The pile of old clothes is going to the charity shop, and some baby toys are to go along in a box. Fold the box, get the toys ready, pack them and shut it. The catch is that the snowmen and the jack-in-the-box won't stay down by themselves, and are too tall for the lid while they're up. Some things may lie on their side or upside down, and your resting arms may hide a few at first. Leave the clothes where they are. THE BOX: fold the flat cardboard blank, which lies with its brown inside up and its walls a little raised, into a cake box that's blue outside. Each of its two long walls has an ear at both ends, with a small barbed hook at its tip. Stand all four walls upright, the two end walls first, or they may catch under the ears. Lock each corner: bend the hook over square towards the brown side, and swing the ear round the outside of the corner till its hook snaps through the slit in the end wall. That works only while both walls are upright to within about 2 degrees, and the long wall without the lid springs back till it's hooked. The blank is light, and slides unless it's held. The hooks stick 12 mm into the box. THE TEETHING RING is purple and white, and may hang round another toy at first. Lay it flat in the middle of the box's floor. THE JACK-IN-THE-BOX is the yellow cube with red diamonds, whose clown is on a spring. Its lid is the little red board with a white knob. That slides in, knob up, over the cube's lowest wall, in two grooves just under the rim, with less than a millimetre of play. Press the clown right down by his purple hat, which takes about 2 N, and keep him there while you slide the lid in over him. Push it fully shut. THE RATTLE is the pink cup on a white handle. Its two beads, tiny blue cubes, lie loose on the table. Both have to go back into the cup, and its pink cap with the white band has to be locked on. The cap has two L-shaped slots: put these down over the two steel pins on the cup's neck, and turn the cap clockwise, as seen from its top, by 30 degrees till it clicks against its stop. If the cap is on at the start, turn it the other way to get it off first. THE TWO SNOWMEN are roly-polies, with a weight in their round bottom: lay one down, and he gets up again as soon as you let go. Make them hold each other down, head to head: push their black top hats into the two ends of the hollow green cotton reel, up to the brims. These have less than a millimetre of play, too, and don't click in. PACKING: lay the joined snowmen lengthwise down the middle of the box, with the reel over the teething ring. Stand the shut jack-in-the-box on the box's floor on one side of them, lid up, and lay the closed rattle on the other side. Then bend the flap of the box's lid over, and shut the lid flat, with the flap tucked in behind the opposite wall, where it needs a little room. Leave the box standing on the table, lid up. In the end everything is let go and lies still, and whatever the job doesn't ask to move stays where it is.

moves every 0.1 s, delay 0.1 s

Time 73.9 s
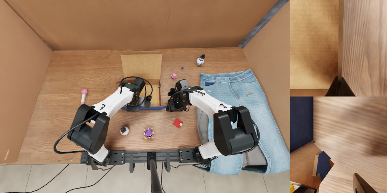C569 R539695303463593494592537511034 L486691303500600499500499400002

R490497530
R485496524
R482495517
R482496510
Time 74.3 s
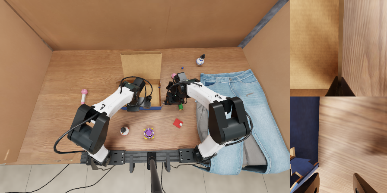C569 R536694311463593496592538512034 L486691303500600499500499400002

R481498506
R483499505
R483499504
R485498503
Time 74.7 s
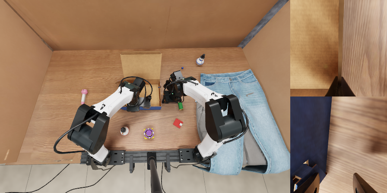C569 R532694313463593495592537512034 L486691303500600499500499400002

R489498502
R502492502
R514487503501498502500
R518474504501497502500
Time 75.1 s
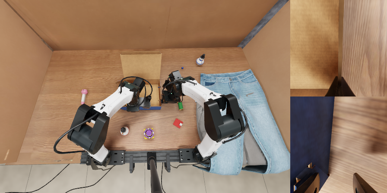C569 R533694312464593494593536510034 L486691303500600499500499400002

R518462508504497502500
R509459511507496503500
R504462511508496504500
R501474508507497503500
